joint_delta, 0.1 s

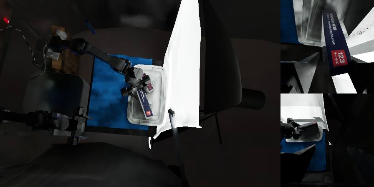R joints -1 69 73 -45 1 0, 346 -259 278, 77 -3 -64, -3 -100 0, 86. L joints -20 143 130 -31 23 -150, 586 -34 114, 49 -59 -64, 82 55 13, 57. Camera 609 -286 1408, -2 20 -98, 99 11 0

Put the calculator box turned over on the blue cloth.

L497494498480515508458
